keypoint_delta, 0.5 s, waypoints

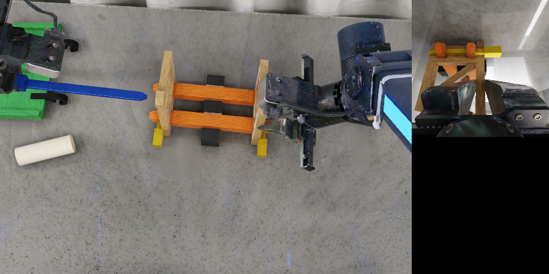R 91 750 301, -72 69 5, -8 -1 -100, 14. L -275 679 339, 6 100 1, 11 -2 99, 22. Camera 834, 0 94 35, 100 0 0

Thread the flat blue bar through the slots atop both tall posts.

R494496502508507485510507513 L522502500495500473500499516
